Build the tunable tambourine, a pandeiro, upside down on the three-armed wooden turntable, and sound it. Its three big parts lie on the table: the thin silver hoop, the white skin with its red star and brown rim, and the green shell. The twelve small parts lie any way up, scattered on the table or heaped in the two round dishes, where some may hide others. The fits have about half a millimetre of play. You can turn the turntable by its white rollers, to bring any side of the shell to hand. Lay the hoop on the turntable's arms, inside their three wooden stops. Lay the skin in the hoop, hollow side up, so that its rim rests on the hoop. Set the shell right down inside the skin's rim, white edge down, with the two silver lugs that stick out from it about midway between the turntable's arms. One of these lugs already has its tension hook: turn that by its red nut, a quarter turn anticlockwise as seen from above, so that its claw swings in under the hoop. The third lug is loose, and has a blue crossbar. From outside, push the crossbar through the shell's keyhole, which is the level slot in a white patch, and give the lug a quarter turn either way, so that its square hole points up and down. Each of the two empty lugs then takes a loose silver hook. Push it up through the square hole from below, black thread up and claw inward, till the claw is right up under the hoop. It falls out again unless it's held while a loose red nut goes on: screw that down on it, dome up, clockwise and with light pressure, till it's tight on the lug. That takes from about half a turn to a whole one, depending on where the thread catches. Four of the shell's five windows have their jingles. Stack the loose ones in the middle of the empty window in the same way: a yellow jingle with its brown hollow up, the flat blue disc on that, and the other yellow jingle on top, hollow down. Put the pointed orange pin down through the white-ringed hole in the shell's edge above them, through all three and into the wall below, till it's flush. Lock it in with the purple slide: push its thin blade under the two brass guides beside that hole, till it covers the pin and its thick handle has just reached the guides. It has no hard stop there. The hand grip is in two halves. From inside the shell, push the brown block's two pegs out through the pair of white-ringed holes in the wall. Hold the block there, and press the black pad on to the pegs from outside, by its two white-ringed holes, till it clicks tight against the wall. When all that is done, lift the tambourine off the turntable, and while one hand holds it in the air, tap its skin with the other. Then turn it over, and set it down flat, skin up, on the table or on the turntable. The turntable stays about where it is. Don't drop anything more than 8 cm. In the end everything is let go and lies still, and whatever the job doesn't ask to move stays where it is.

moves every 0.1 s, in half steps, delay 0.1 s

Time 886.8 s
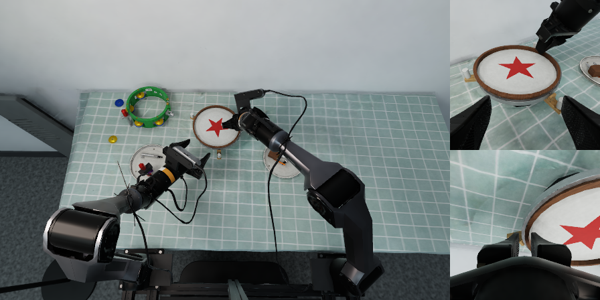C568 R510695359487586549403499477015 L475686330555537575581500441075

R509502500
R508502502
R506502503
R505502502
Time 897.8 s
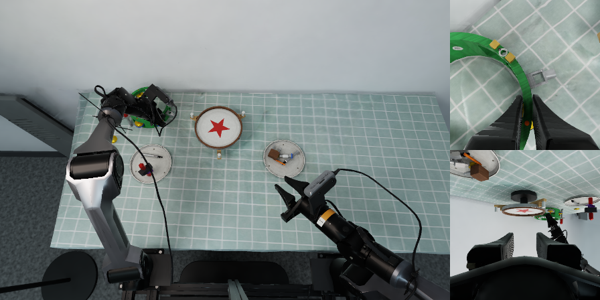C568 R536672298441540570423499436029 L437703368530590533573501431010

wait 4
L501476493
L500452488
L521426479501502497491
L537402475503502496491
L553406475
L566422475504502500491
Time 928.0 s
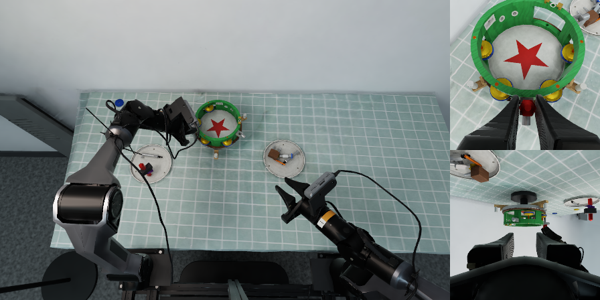C568 R536673297441540570423499436029 L470682345555578528546500411017

L500500500500500500484
L500500500500500500484
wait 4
L500502500500484500490
L500504500500470500490
L499504503500456500490
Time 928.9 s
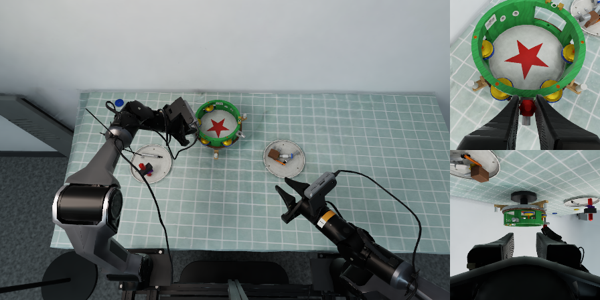C568 R536673297441540570423499436029 L470682345555578530549500413017

L497502504500452500490
L497502504500452500490
L499502503500452500490
L498502501500452500490
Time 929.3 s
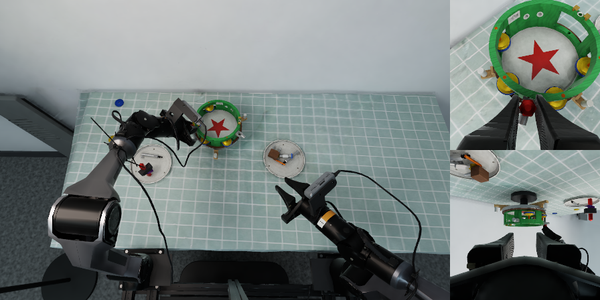C568 R536673297441540570423499436029 L470682346545578544570499429017

L500502500500452500490
L500502500500454500490
L502502499500454500490
L502502499500454500490
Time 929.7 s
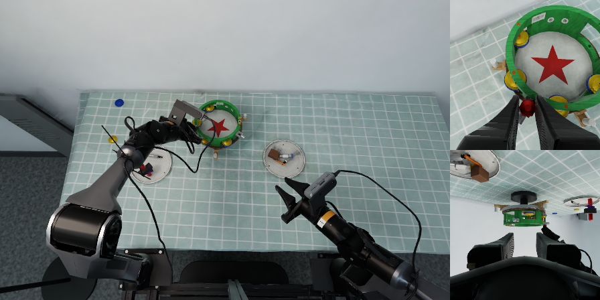C568 R536673297441540570423499436029 L469682346532578554586499450017

L503502498499454498490
L503502496499454498490
L503504496499454498490
L502506495497454499490
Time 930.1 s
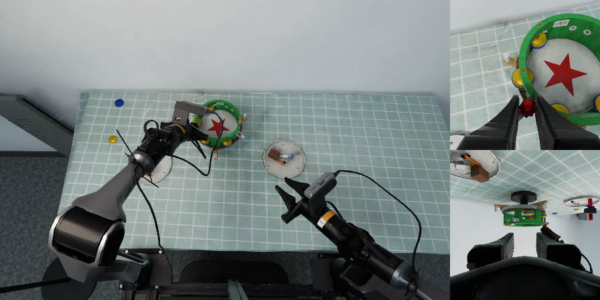C568 R536673297441540570423499436029 L469682347517578560597499474017

L502506495497454499490
L500506496497452499490
L496506497497450499490
L496506497497450499490
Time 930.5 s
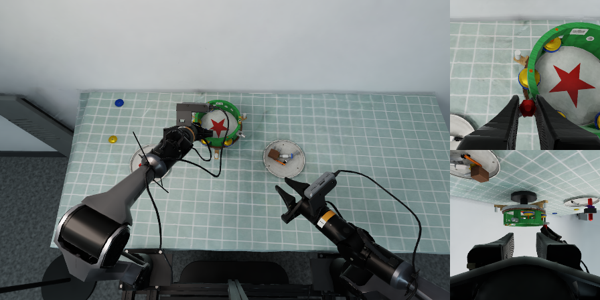C568 R536673297441540570423499436029 L469682346502578562600499498017

L496506497497448499490
L495506498498448501490
L496506497498448501490
L496506497498450501490
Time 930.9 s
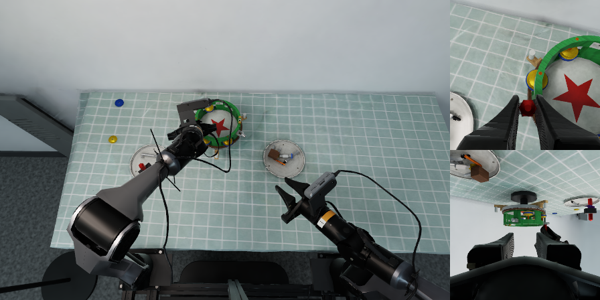C568 R536673297441540570423499436029 L469682346485579560597499526017

L496506497498450501490
L496506497498466501490
L498506497498480501490
L499506498499494503490
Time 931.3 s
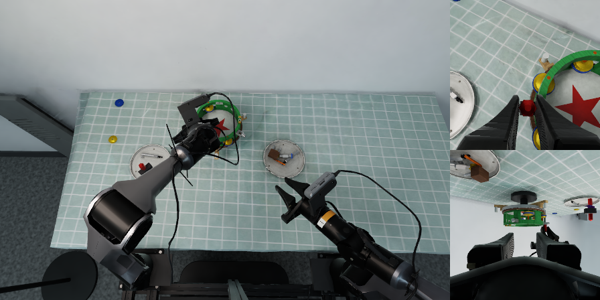C568 R536673297441540570423499436029 L468682346472579555588498547017

L500504500
L502504499
L502506499
L500504500
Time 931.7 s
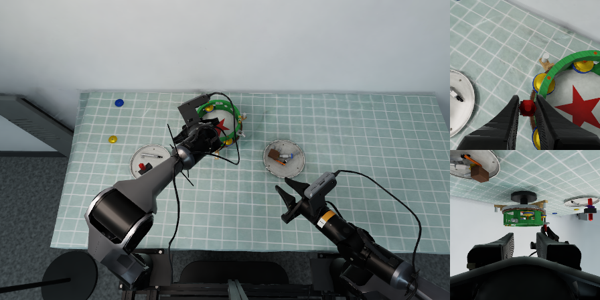C568 R536673297441540570423499436029 L468682346472579554588499548017

L501504502
L501504502
hold
L498504501
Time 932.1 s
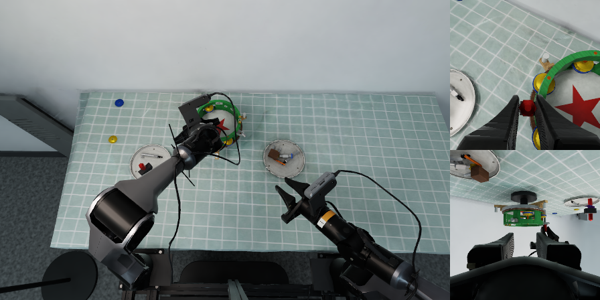C568 R536673297441540570423499436029 L468682346471579554588499548017

L498504501
L498504501500498500514
L498504501500498500511
L498504501500498500508
L498492501
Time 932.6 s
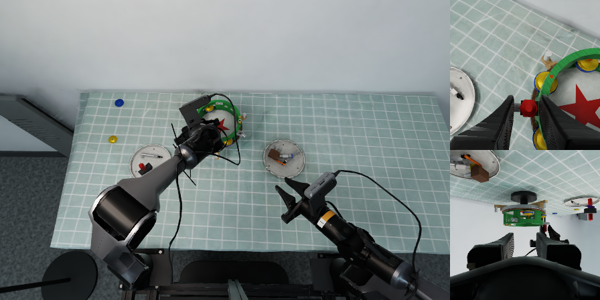C568 R536673297441540570423499436029 L468684345470579553587500550027

L498492501
L500492500
L498492501
L498494501
L500494500
L500494500
L500494500
L500494500
L500496500
hold
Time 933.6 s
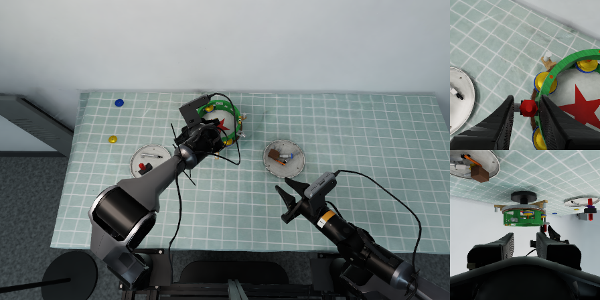C568 R536673297441540570423499436029 L468683345470579553587499550027

hold
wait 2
R528500514500512500500 L500480500
R557500528500524500500 L500458500
R566500532500526500500 L500450500
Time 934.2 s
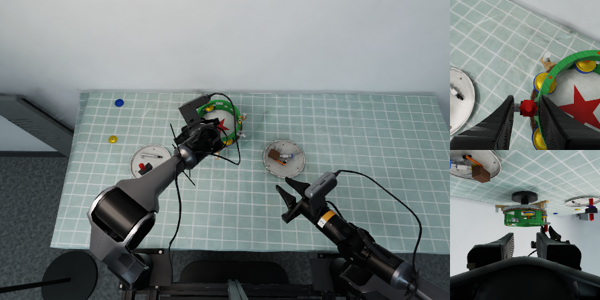C568 R538673298443540572421499438029 L468682346470579554587499549027

R570500532500528500500 L519440497499508498522
R572500531498530501500 L535436492497514499522
R569498530500530500500 L547434490497518499512
R575498532500530500500 L566452484497526499500
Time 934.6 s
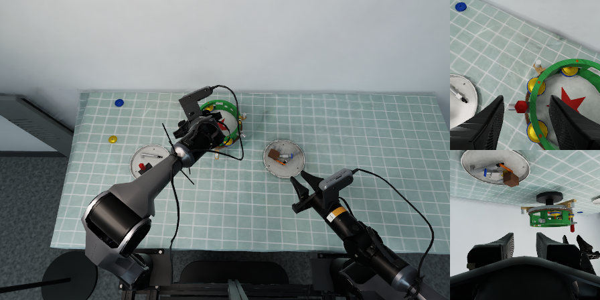C568 R549673303456541580412499452029 L471672346473578556589499545048

R580498533500532500500 L579470481497532499500
R572498531500530500500 L575484483497530499500
R572498531500530500500 L583494484497532499500
R577498535501530497500 L588502486497534499500
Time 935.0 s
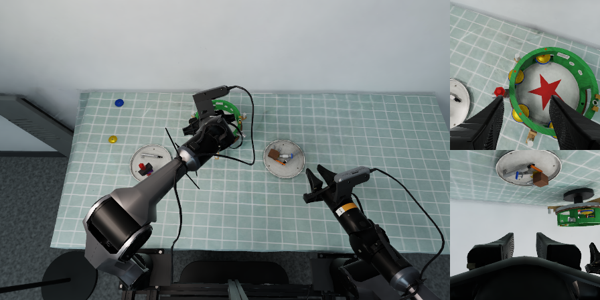C568 R561673308471541586405498469029 L481667343481579558595500531048

R569494535502528499500 L583508488497532499500
R541490525504518500500 L587520488496534497500
R518486515504508500500 L592526488496536497500
R507486512 L587526488498534497500
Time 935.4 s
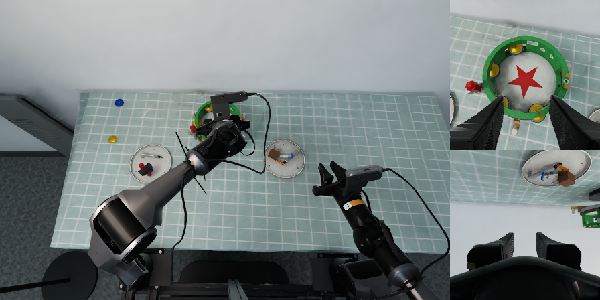C568 R571674312483542589402499481029 L493667341491580560599501514048

R506488510 L589530487498534497500
R503490510 L592532488498534497500
R503490510 L587534488499534498500
R502492508 L589538487499534498500
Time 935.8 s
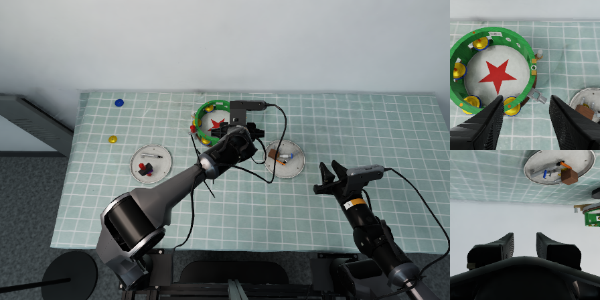C568 R571673312483541590402499482029 L506671339502580560600501495048

R502494503 L591542486498534497500
R501496502 L591542486498534497500
L590548485498534497500
L588552486498532497500
